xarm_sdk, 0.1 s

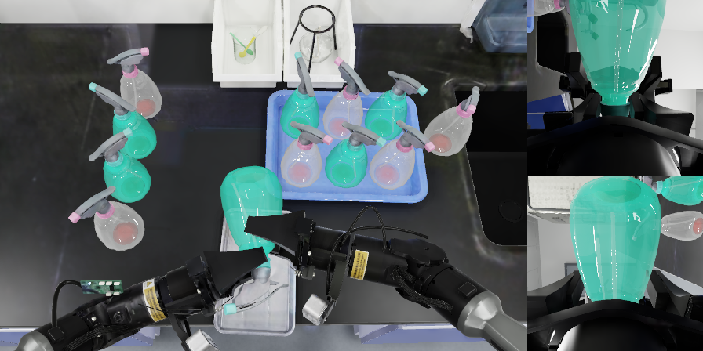R 194 9 283, 25 96 -10, 1 -10 -99, 67. L 156 6 282, 33 -94 10, 1 11 99, 31. Camera 5 5 860, 44 -1 -90, 0 -100 1
right.set_servo_cartesian([194.1, 9.0, 282.7, -95.5, -2.3, -14.3])
right.set_gripper_position(659)
left.set_servo_cartesian([155.8, 6.4, 282.5, 84.4, 2.7, 19.2])
left.set_gripper_position(309)

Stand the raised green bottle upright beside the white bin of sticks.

right.set_servo_cartesian([193.3, 8.9, 286.6, -94.6, -2.4, -14.0])
right.set_gripper_position(259)
left.set_servo_cartesian([151.0, 5.5, 282.4, 84.3, 1.9, 18.4])
left.set_gripper_position(0)
